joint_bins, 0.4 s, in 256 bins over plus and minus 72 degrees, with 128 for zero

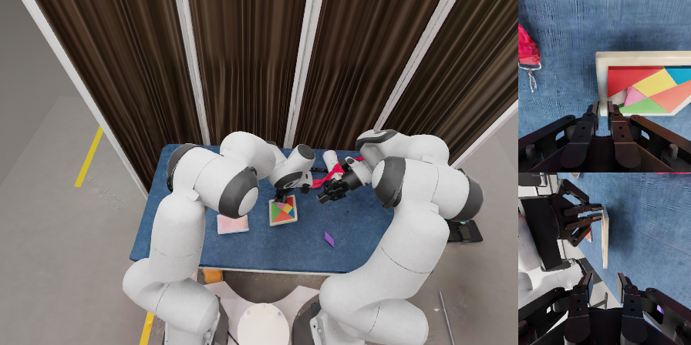R joints -19 30 3 -117 39 95 -99, 440 -205 120, -40 78 -48, 5 -50 -86, 32. L joints -23 29 -11 -119 23 137 -10, 471 -27 44, -2 23 -97, -100 -7 0, 10. Camera -127 35 1111, 56 2 -83, 7 -100 2

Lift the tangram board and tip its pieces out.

132 129 134 116 136 140 123 96 129 128 128 127 127 130 129 0
